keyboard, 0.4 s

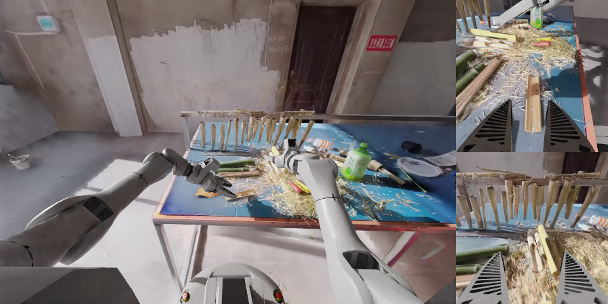R 266 457 751, 1 44 90, 100 -2 -1, 119. L 20 557 605, 73 64 22, 28 0 -96, 70. Base. Camera 598, 0 49 87, 100 0 0

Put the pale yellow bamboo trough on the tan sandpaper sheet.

L> a3 f7 s7 x1
